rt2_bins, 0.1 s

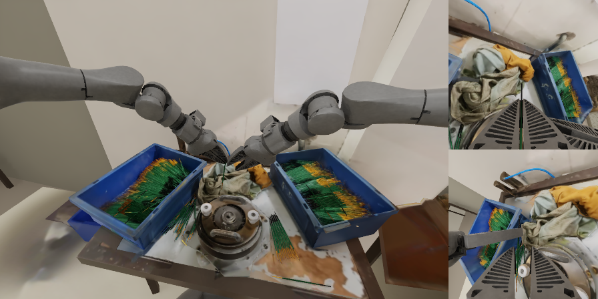R 400 -14 248, 39 54 -74, 8 -82 -56, 30. L 447 17 235, 29 -57 -77, -21 -82 53, 3. Base. Camera -117 26 636, 85 -1 -53, 0 -100 2

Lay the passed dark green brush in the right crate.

0 128 128 128 128 128 128 188 129 123 134 127 126 128 255 128 128 128
